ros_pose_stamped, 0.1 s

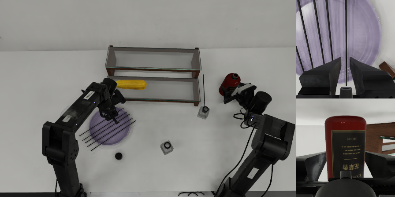R 509 -399 66, 89 41 -19, -42 91 0, 69. L 364 191 30, 1 0 -100, 82 57 1, 15. Camera -10 -7 906, 47 1 -88, -1 -100 -2
right_pose: {position: {x: 0.5090, y: -0.3989, z: 0.0659}, orientation: {x: -0.166, y: 0.754, z: 0.135, w: 0.621}}
right_gripper: {position: 0.0694}
left_pose: {position: {x: 0.3636, y: 0.1908, z: 0.0300}, orientation: {x: 0.463, y: 0.887, z: 0.001, w: 0.003}}
left_gripper: {position: 0.0153}

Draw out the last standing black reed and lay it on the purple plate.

right_pose: {position: {x: 0.5091, y: -0.3990, z: 0.0658}, orientation: {x: -0.166, y: 0.754, z: 0.136, w: 0.621}}
right_gripper: {position: 0.0283}
left_pose: {position: {x: 0.3646, y: 0.1839, z: 0.0552}, orientation: {x: 0.456, y: 0.890, z: -0.008, w: 0.018}}
left_gripper: {position: 0.0237}
